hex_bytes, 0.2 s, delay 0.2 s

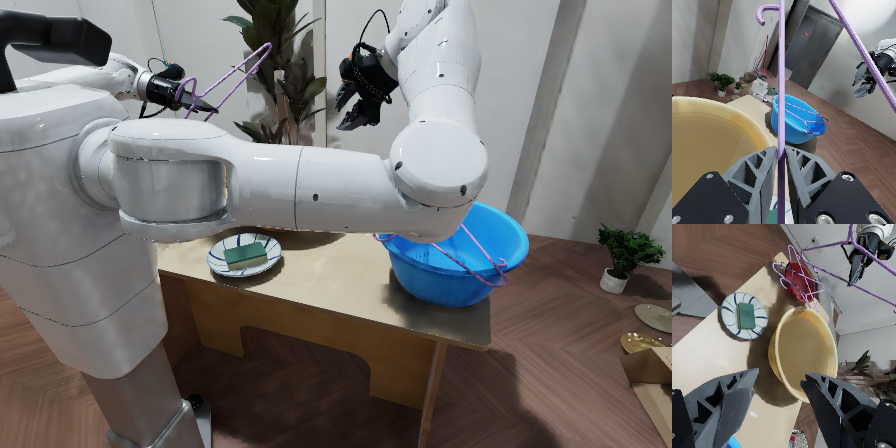R 12 203 769, -58 67 45, -14 -63 76, 44. L -323 247 995, 95 30 -12, 3 -45 -89, 5. Camera 637, 0 51 86, 100 0 0

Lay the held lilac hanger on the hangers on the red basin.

70B76B8358D074785770172B7447168E974F7EDFFF
